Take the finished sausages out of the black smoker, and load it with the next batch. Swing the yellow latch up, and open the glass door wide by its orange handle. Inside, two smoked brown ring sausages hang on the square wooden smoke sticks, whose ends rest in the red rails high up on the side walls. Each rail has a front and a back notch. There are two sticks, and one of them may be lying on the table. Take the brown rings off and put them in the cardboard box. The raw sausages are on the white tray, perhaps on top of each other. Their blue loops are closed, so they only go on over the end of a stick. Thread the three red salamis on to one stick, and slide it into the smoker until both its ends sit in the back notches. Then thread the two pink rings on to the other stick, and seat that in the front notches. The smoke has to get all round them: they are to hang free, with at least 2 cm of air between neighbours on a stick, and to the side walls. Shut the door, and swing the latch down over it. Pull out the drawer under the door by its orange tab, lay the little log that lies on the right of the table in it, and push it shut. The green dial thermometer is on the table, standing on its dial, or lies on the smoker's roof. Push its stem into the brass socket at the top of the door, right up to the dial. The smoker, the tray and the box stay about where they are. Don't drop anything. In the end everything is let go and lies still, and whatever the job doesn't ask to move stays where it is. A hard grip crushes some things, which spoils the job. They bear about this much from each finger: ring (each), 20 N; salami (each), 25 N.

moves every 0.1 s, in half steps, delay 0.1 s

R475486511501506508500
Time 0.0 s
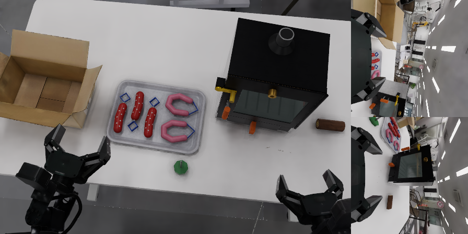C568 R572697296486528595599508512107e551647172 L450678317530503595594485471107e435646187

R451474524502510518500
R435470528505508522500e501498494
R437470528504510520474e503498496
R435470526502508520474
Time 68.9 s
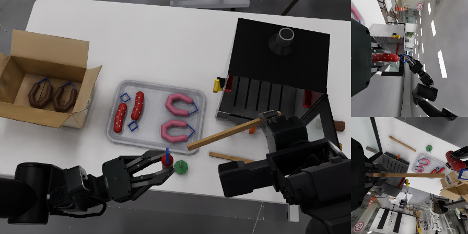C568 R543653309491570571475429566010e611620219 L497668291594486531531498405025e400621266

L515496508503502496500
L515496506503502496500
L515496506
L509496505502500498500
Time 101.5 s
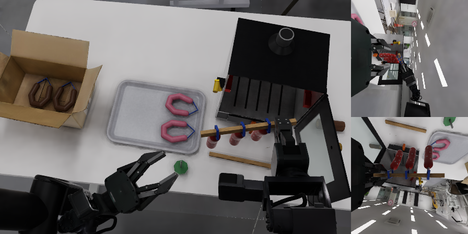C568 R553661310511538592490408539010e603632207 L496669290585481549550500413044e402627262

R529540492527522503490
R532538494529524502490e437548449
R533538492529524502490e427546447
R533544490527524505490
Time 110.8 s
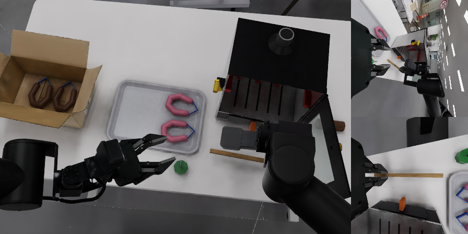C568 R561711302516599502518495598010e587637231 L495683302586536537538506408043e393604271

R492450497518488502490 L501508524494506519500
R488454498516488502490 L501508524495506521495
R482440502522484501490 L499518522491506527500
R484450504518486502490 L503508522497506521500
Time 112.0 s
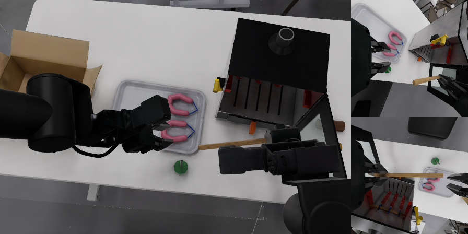C568 R551677306506588547490454588010e602630220 L493694314559579518524504403032e406589285

R482450502516486502490 L505510526495506521500
R486452500516488500490 L507512521497506521500
R482446502520486501490 L502520514493506523500
R484452502516488502490 L508514515494506519500
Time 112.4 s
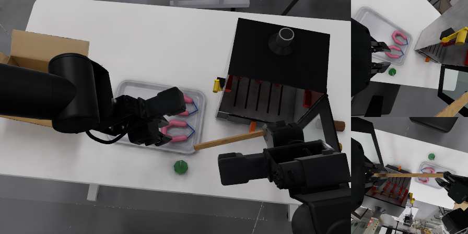C568 R547666307500580559482442579010e605627218 L493698317545589510519502402031e415586290

R494476499508494501490e505500489 L506506513497502510500
R492478501508494501490e503502490 L507514507499502508500
R490476499508494501490 L507522505499502508500
R492474501508494501490 L510524501497502506500
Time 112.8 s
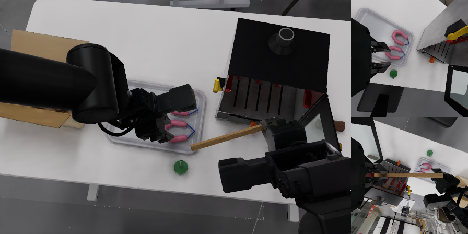C568 R545660308496576565479436574010e607626216 L494700319538592508517501402031e422586292

R494480501508494499490 L506522501
R496484499506496499490 L506518501499500504500
R496486499504496501490 L506514499499502504500
R494486499504496501490 L506512499499502504500
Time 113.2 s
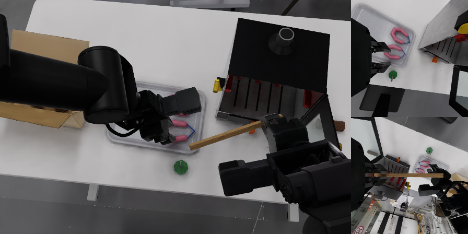C568 R544655308493572569476432569010e608625215 L496705319534594506516500401031e427589293

R496486499506496499490 L504514501
R496486499506496499490 L504514501499500504500
R498494498 L502508502
hold
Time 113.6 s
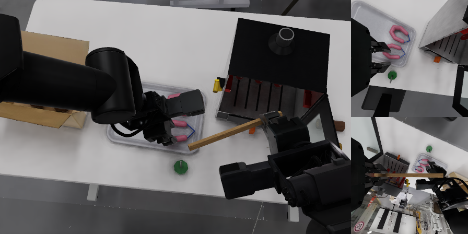C568 R543652308491570571474429566010e609624215 L496708319532595505515500401031e430591293

hold
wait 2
L512528500
L522556501502498498500
L520554496
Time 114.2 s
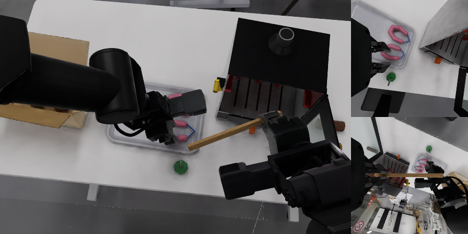C568 R543652308491570571474429566010e609624215 L498711320532595505516500401031e433593293

L514546496
L516542502
L510528499500500498494
L504510498500500500494
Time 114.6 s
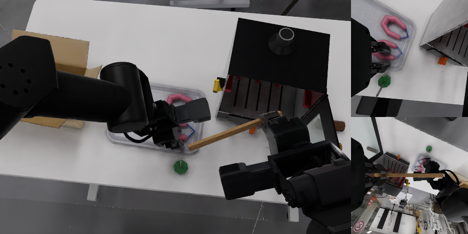C568 R543652308491570571474429566010e609624215 L501720321533594506517501401031e438601292

L497506492498500502488
L495506495498500502488
L493506495498502500488
L494506497500500500490
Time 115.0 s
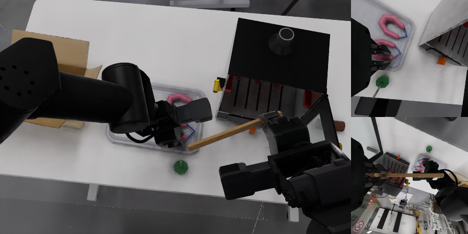C568 R543652308491570571474429566010e609624215 L502720321533594506517500401019e438601291

L494506497500500502491
L495504495498500502494
L495504495498500502494
L487460494500500496504
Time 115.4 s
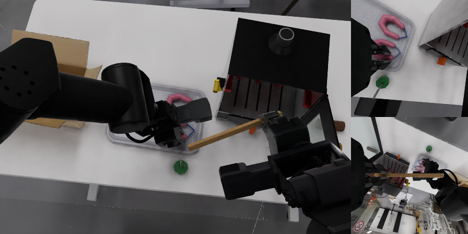C568 R543652308491570571474429566010e609624215 L502720321533594506517501401017e437601292

L479416493501500490500
L484410498507496475500
L495428491507492463500
L490446469505492461500
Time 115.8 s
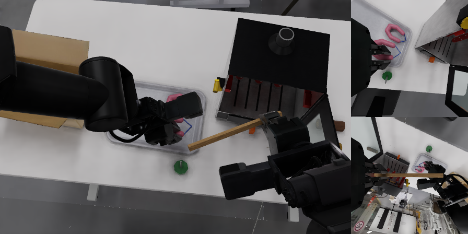C568 R543652308491570571474429566010e609624215 L499707318544589509518501402017e424594291

L490448465507494461500
L489452457505494463500
L489454457503492463500
L491452457503492461500
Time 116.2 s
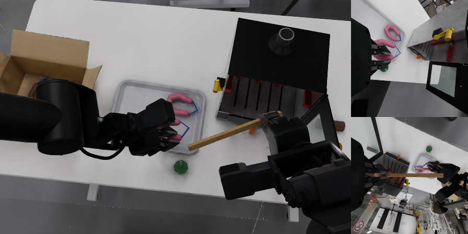C568 R543652308491570571474429566010e609624215 L498696312567573516523500403017e406594284

L487454457505492463500
L487456457505492463500
L489456457503494463500
L489458457503494463500
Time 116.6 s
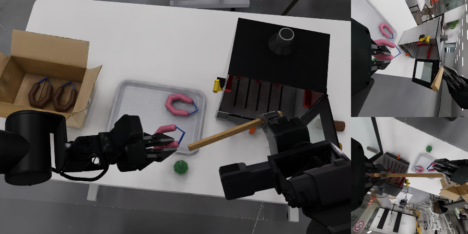C568 R543652308491570571474429566010e609624215 L496686304583551523528498404017e395599275

L489456457505492461500
L487456459505492463500
L487458459505494463500
L489456461505494463500
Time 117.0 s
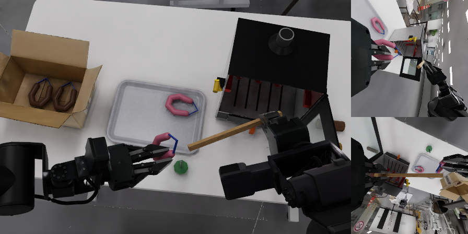C568 R543652308491570571474429566010e609624215 L495675295593524529531494405017e390605268

L489458459505494463500
L491456457505494463500
L491458457505494463500
L500462464505494463500
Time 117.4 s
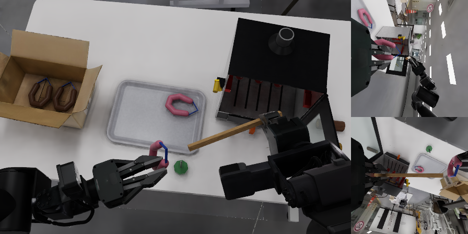C568 R543652308491570571474429566010e609624215 L492665288594496534534490406017e391614263

L506466471505494463500
L521480489503496473500
L529498504500498488500
L527496509501500492500
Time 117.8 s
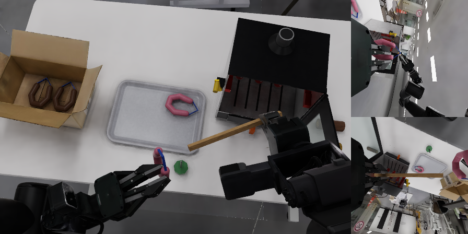C568 R543652308491570571474429566010e609624215 L495660284590476537535485407017e397624260

L521494507501500494500
L517496506501500496500e509516491
L515496506501500496500e507516489
L513498506501498496500
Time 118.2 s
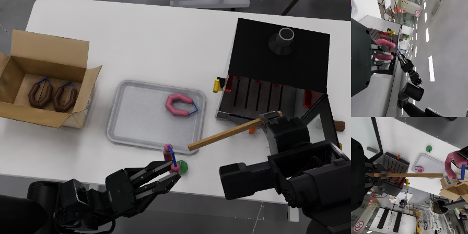C568 R543652308491570571474429566010e609624215 L499659285589473537534485407017e400627260

L513498504501498496500
L513496504501500494500
L510494503
L504496501
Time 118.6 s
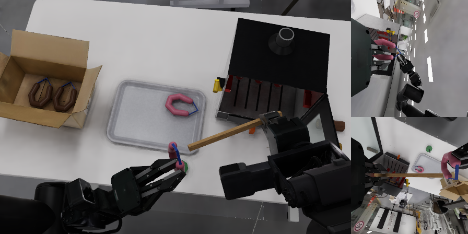C568 R543652308491570571474429566010e609624215 L501660286587470538535484408017e403629260

hold
L500496500
L500496500
L500496500
hold
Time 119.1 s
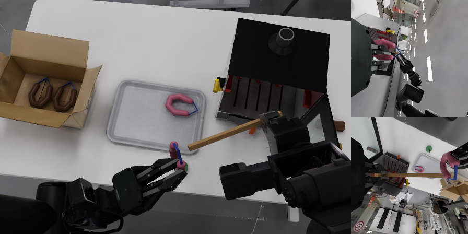C568 R543652308491570571474429566010e609624215 L502659286587470538535484408017e404630260

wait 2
L530496510502496498500
L557494521503492496500
L548494514501496496500
L546498516
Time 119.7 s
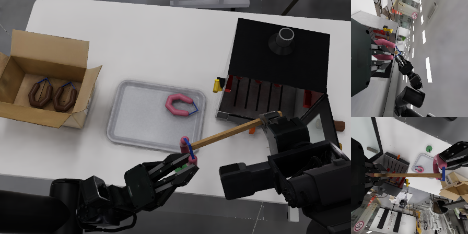C568 R543652308491570571474429566010e609624215 L508658289585467540537484408017e408632261

L559502523
L548498516
L549498518
L560502525
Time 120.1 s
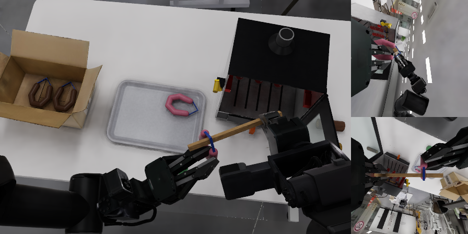C568 R543652308491570571474429566010e609624215 L518658293585467541537484409017e416634263

L548496516e531510504
L546504516e536514500
L556516525
L544510515
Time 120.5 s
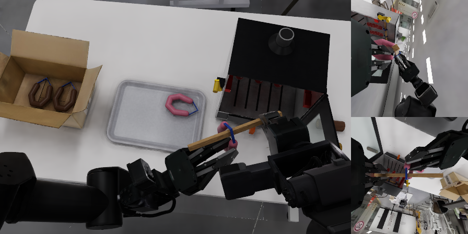C568 R543652308491570571474429566010e609624215 L529659297585467540537484409017e423637264

L516504502500500502521
L502504500500498502521
L500502500500500500515
hold
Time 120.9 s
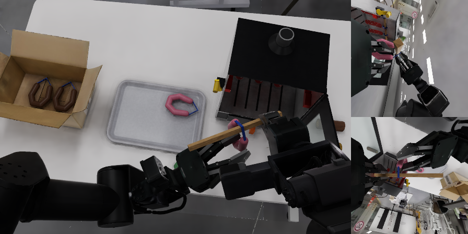C568 R543652308491570571474429566010e609624215 L532660298585467540537485409035e428638264

hold
hold
hold
L472506487
L445508477
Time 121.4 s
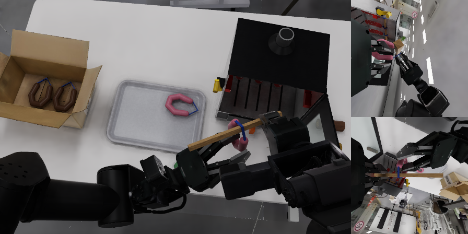C568 R543652308491570571474429566010e609624215 L532660298585467540537485408037e427638264

L432514472
L460508483
L458504485498500502495
L443498479500500502495
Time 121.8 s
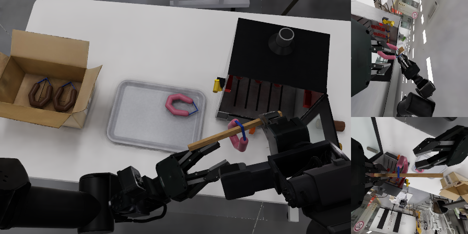C568 R543652308491570571474429566010e609624215 L521661293586467540537485408036e419637261

L429502477
L458502485
L458506487498504514500
L443504483499510524500
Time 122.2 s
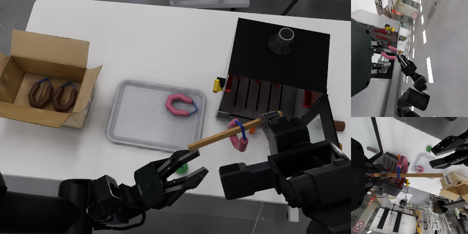C568 R543652308491570571474429566010e609624215 L511662289587470540537486408032e410634260

L453502496500506516500e439458498
L476510519500506520500e461460509
L484522536500510530500
L482524553500512534500
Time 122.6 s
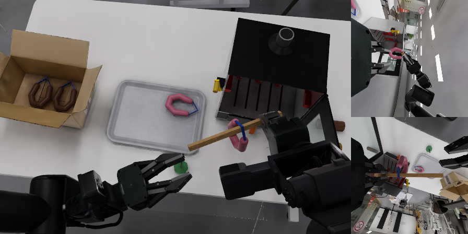C568 R543652308491570571474429566010e609624215 L504665289593486534533490406032e399624261

L487524558500514534500
L489524560502514534500
L490524562502512534500
L489524560502512534500
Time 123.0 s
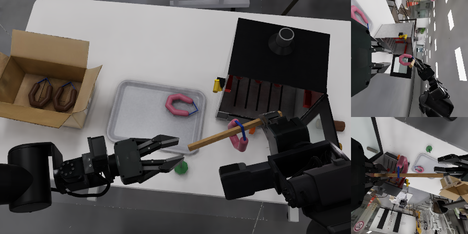C568 R543652308491570571474429566010e609624215 L501673300596511524525497403032e395613267

L489524560502512534500
L490524562502512534500
L492524562502514532500
L492524564500514534500
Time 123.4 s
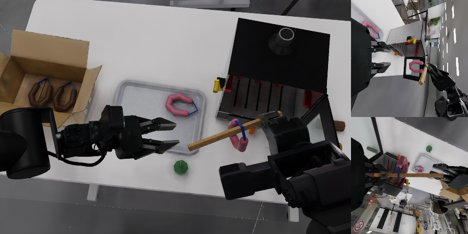C568 R543652308491570571474429566010e609624215 L498680311592536515515502401032e395605273

L490526564500512534500
L492524564502512534500
L492528562502512534500
L492524562502514534500
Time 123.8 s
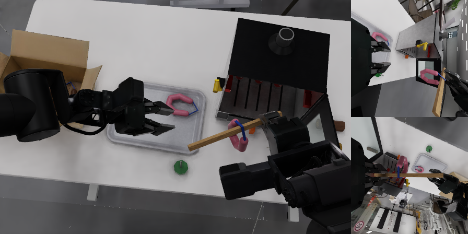C568 R543652308491570571474429566010e609624215 L496687322581558506505503400032e402599280

L490526562500514534500
L492526562502512534500
L492530562502512534500
L495532553500514534500
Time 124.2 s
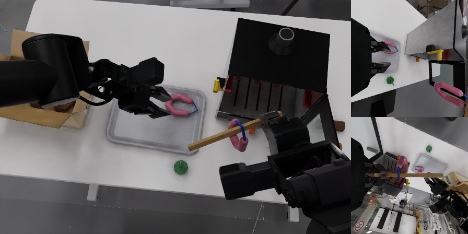C568 R543652308491570571474429566010e609624215 L493694334564577498494503400032e414596287

L500532546500512534500
L501520528500506520500
L509520511501504510500
L506528501501502508500
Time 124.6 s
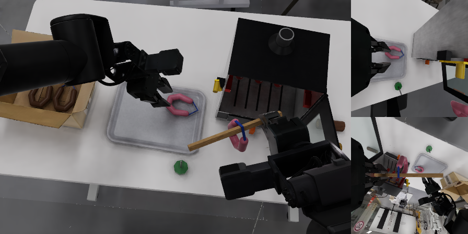C568 R543652308491570571474429566010e609624215 L493699341548587495487501401032e427597291

L512528497499502506500
L508524499499502506500
L506520499
L506516497
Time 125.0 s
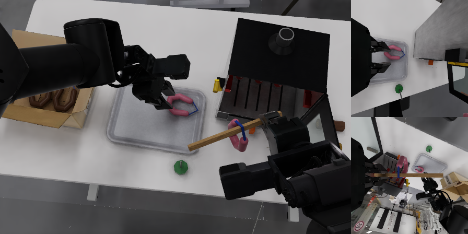C568 R543652308491570571474429566010e609624215 L495704341544589494485500401032e432600291

L504514498500502504500
L508514497
L508514499
L502510500498500502500
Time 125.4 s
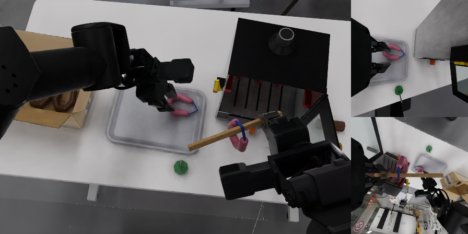C568 R543652308491570571474429566010e609624215 L496707341543590494484501401032e435602291

L502504500
hold
hold
hold
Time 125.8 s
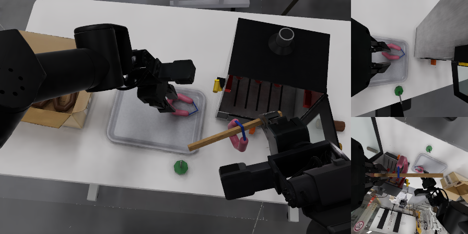C568 R543652308491570571474429566010e609624215 L497708341542591493484500401032e437604290

hold
L512526497500500496500
L525554493499500494500
L523554487497500494500
L521544489
L518542496
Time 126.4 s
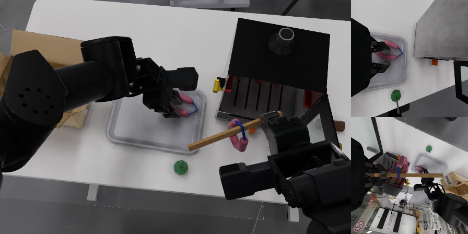C568 R543652308491570571474429566010e609624215 L500715340545589492484500401032e443612287

L515528492500500500494
L507512493500500500494
L500500502500500500488
L500500500500500500488
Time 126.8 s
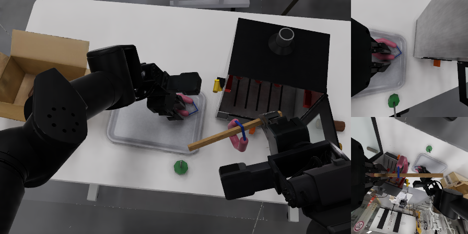C568 R543652308491570571474429566010e609624215 L502720339545589493484500401026e450618283

L500502498500500500488
L500502498500500500489
L500502498500500500491
L500502498500500500494
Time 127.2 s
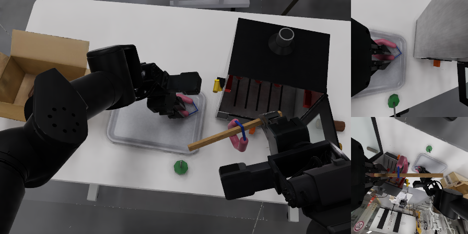C568 R543652308491570571474429566010e609624215 L503720340545589493485500401018e449618283

L500500498500500500494
L488458501500498496504
L478414503501496490500
L476400499503492477500
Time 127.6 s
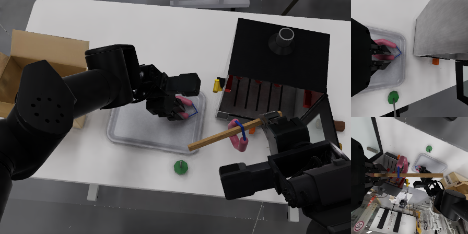C568 R543652308491570571474429566010e609624215 L501716338547588492486499401018e442614286

L485420478502488468500
L488440453500486464500
L489444447501486462500
L491446445499486462500
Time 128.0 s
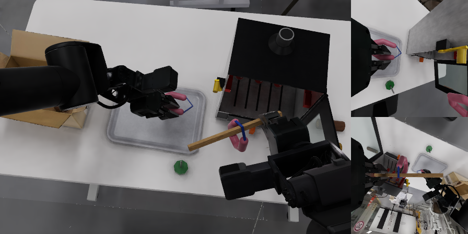C568 R543652308491570571474429566010e609624215 L498702332566575499494503400018e419603287

L489450441500486464500
L489450441500486464500
L489450441500486464500
L489452441500486464500
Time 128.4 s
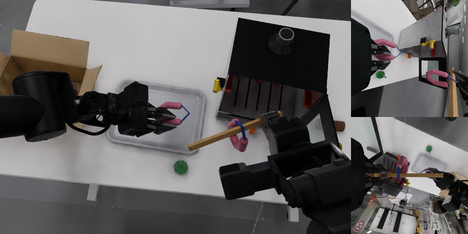C568 R543652308491570571474429566010e609624215 L497691320583555506505504400017e403604279

L488452439500486464500
L486454439500486464500
L486454439498486464500
L489454441498486466500
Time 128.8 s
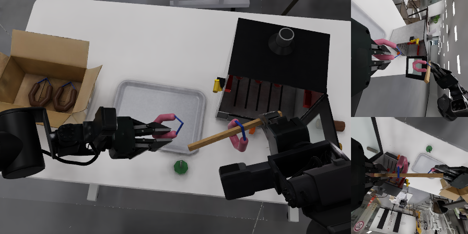C568 R543652308491570571474429566010e609624215 L495681308594531515516502401017e394607270

L489454441500486466500
L489454441500486464500
L486456439498486464500
L486456439498486464500
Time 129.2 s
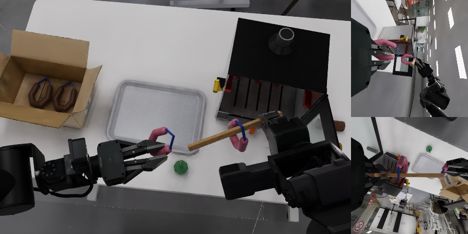C568 R543652308491570571474429566010e609624215 L493671297597509524524498403017e390612264

L487458441498486464500
L494462448498486466500
L499464456498486466500
L516478482499490476500
